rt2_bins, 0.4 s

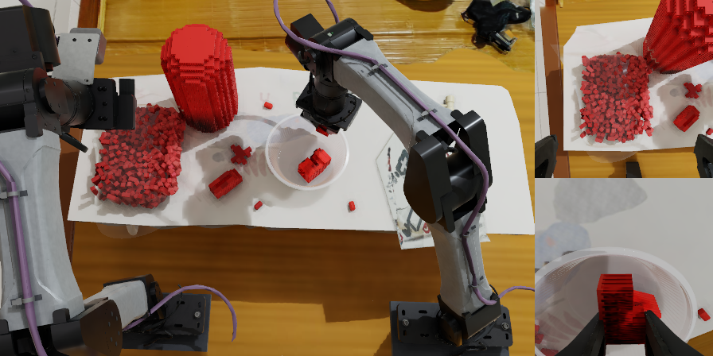R 355 -38 96, -5 -3 -100, -47 -88 5, 23. L 282 315 305, 47 -2 -88, -1 -100 2, 90. Camera -47 50 933, 33 2 -94, 4 -100 -1

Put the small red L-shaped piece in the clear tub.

0 99 158 119 127 127 94 255 128 128 128 128 128 128 0
